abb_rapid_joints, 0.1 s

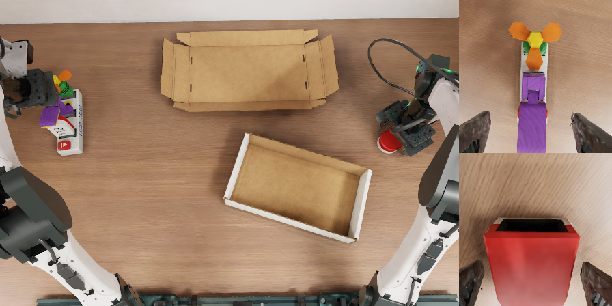R joints -17 126 94 -59 0 42, 394 -372 20, -2 0 -100, -86 -51 2, 80. L joints 28 117 113 -65 8 17, 436 448 179, 36 4 -93, 15 -99 1, 69. Camera 33 30 886, 35 1 -94, -1 -100 -1
T_ROB_R: MoveAbsJ [-16.7,126.0,94.1,-58.9,0.2,42.1], vmax, fine, tool0;
T_ROB_R: g_MoveTo 79.8;
T_ROB_L: MoveAbsJ [28.0,116.8,113.2,-65.1,7.6,17.0], vmax, fine, tool0;
T_ROB_L: g_MoveTo 69.3;

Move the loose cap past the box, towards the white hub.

T_ROB_R: MoveAbsJ [-16.6,125.8,93.4,-58.1,-0.2,42.2], vmax, fine, tool0;
T_ROB_R: g_MoveTo 78.4;
T_ROB_L: g_MoveTo 69.5;
